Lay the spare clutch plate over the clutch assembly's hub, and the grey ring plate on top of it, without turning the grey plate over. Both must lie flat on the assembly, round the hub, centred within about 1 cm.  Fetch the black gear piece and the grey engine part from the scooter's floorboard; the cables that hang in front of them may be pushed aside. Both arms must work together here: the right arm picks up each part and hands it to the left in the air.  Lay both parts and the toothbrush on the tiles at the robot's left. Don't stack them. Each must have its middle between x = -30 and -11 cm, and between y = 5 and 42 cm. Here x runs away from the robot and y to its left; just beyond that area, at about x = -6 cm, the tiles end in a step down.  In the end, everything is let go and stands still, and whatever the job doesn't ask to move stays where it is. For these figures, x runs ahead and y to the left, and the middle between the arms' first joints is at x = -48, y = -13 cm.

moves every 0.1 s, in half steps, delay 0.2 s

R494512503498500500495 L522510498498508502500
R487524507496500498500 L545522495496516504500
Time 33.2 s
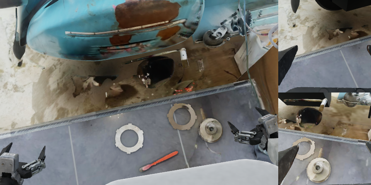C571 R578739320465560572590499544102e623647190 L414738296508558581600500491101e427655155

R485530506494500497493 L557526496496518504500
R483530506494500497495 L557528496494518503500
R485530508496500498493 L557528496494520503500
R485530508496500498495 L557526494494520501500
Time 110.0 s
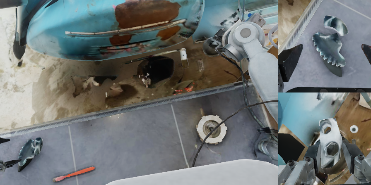C571 R571755390501590544573530439033e603681272 L392772294559575528560483422089e381652217

R475484449502488500490 L522496504504498498500
R475486453504488500490 L545490511508496499500
R471490455504490502490 L561488511508496497500
R469490456504490502490 L563486511509498495500
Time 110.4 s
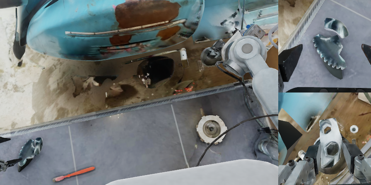C571 R568753379498589545578530445033e608681263 L394771295559575531561484422089e381652216

R466490460504488500490 L561488511508496497500
R464492462504486500490 L559488511510496497500
R458496461504480500490 L563486509510496497500
R458496461504476500490 L561486511508496497500
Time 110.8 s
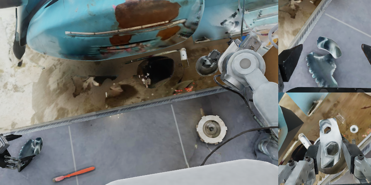C571 R562752370493588546582532451033e612680257 L405769298558572538564489424089e380649211

R456498463504476500490 L561486511509496495500
R454498465506476501490 L559486513508496497500
R451500466506474503490 L559486511508496497505
R451502466504474502490 L561486511510496497505e508508479
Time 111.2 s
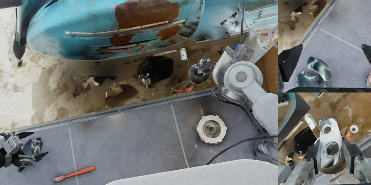C571 R554752363486587547588533466033e616678253 L417767301558568545566493425089e380647208

R451502468504476500490e521480506 L559488511510496497500e510510479
R447502468504476500490e521480512 L561486511509494495500
R445502472506474501490 L559486513508494497500
R445502474506476501490 L561488509508496497500
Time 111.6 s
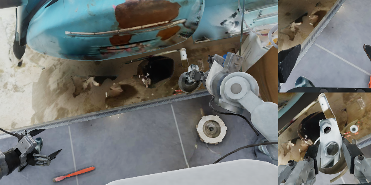C571 R544753356477586546592534483033e619676252 L428764303557564552569497428093e381648205

R445504472504476502490 L561486509508496497500
R443502474504474502490e508488521 L559488511508496497500
R445502474506476501490e509486527 L561488509508496497500
R446502476506476501490 L561490509508496497500
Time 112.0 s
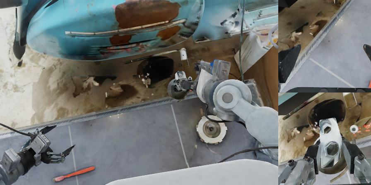C571 R533754350468584544594535501033e620674254 L438761306556559558572501431093e383650203

R441502471504476502490 L561488509508496497500
R445502474504476502490 L559488509508496497500
R443504474504476502490e499492530 L559488509508496497505e526532481
R443506474504476502490e498490536 L559490509508494497505e530534479
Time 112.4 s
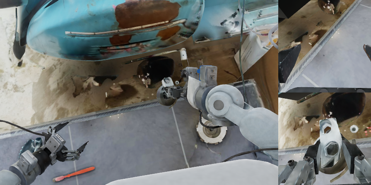C571 R523755345460582541592535519033e621672258 L450759309554555564574504433093e386654201

R446504476506476501490 L557486512511494495500
R448506476506476501490 L557486512508496497500
R443506472504476502490 L557488510508494497500
R443506472504476502490e488494539 L559488511508494497500
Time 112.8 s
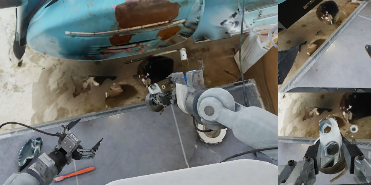C571 R512756340453581536587534536033e620672264 L461757311553549569577507436098e391661198

R445504474504476500490e489492545 L562490507508496497500
R446504476506474501490 L559488509508496497500
R444504476504476502490 L536492504504498496500
R443506472504476502490 L514498500
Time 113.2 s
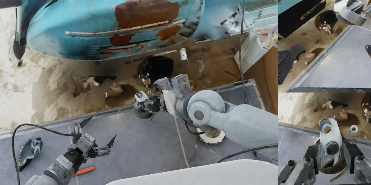C571 R500758334447580529578533554033e617671271 L473754314550543575580511441098e396666196

R448504476504478500490e479496542
R456504479502482500490e483490544
R461500486504486502490
R475500491502492502490
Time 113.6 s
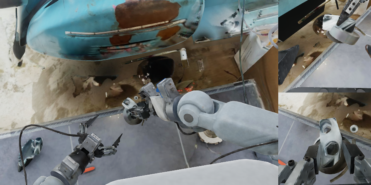C571 R491759329443579522569532565033e613672276 L475754314551542575580510441098e398668196

R481500492500492502490
R481500494502492502490e493486529
R477498491502492502490e490484533
R481498492502494500490
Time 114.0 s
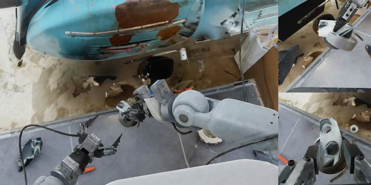C571 R487760327441578519564532570033e611671280 L475754314551542575580510441098e398668196

R483498494502494500490
R481498492502494502490
R481500494500494502490e491488525
R485500494e491486527
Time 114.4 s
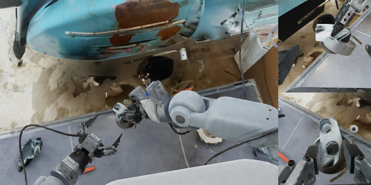C571 R484760325440578517561531573033e610669285 L475754314551542575580510441098e398668196

R490496499
R494496499
R494496499
R494496499
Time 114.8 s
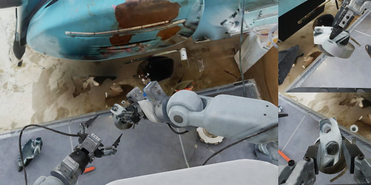C571 R483760324440578516559531574033e609667288 L475754314551542575580510441098e398668196

R494496499
R494496499
R494498499
R496498500
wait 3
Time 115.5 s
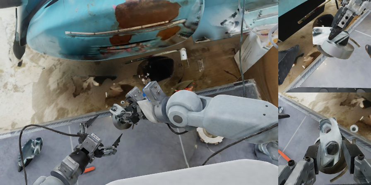C571 R482760324439578516559531574033e609667288 L475754314551542575580510441098e398669196

L510510517
L519518532498498502500
L517516528
L514512522
L510514519
L510512519
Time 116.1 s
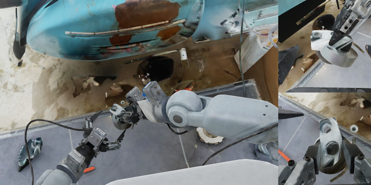C571 R482760324439578516559531574033e609667288 L479756319550543575580510441098e401673198

L508512515
L507510511
L505508507
L505508507
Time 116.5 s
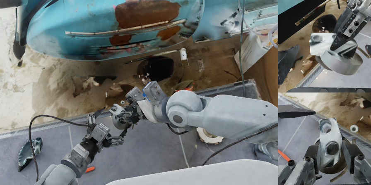C571 R482760324439578516559531574033e609667288 L481758323550543575580510441098e404676201

L507508509
L507508511
L503506506
L500506502
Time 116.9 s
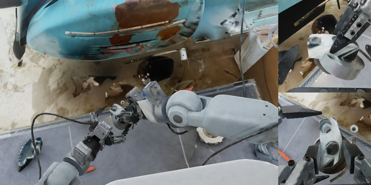C571 R482760324439578516559531574033e609667288 L482759325550543575580510441098e405678202

L500504498
L500502500500500500460
L500500500500500500460
L500500500500500500460
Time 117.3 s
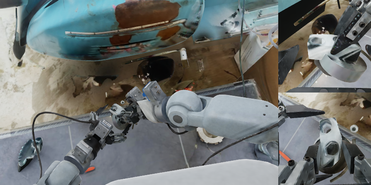C571 R482760324439578516559531574033e609667288 L482760325550543575580510441093e406678203

L498500500500500502460
L498500500500500502460
L498502500500500500460
hold
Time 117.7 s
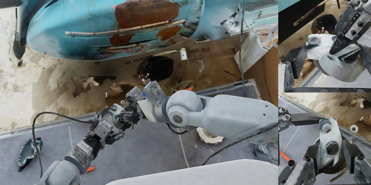C571 R482760325439578516559531574033e609667288 L483760325550543575580510441072e406678203

hold
hold
hold
R500500500500500500515
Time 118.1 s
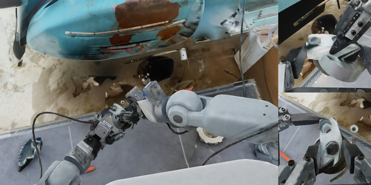C571 R482760325439578516559531574033e609667288 L483760325550543575580510441072e406678203

R500500500500500500515
R500500498500500500513
R506508499 L504488504
R506508499 L506488505
R506508499 L504490504
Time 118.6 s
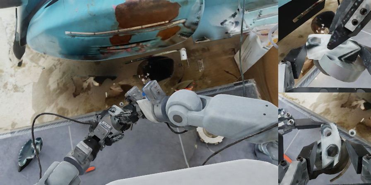C571 R481759325439577516559532574046e609667288 L482762325549544575580510441072e406678203

R506508499 L502492504
R506508499 L502492504
R506508499 L502492504
R517490496 L502492504
R527472493 L502494504
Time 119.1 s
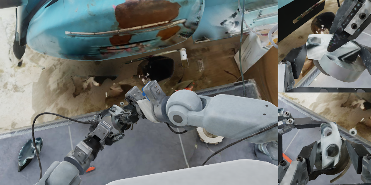C571 R481759325439577516559531574047e609667288 L482761325550544575580510441072e406678203

R529460491 L481504494500496498490
R525456493 L460512483499492494490
R525456493e534460506 L445524474495490493490
R527456493e533456508 L443528472495492493490
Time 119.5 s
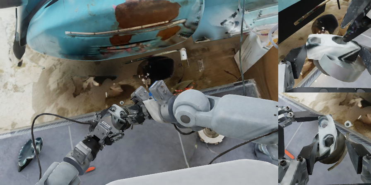C571 R488754323439578516559531574047e615662287 L479761324549542576582508443072e405677201

R527456491 L447524474497492494490
R527458491 L444524476494492495490
R513474493 L447524474495492493490
R502488500 L447522474497492494490
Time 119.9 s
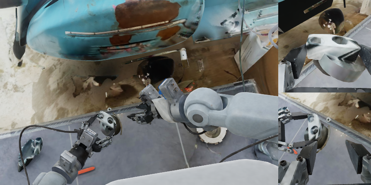C571 R493747322439578516559531574047e620656287 L470764319547542578585502447072e404675198

R498496500e500484516 L447526472495492493490
Re498482518 L445526472495492493490
L445524474496492496490e504494482
L445524474494492495490e504496480
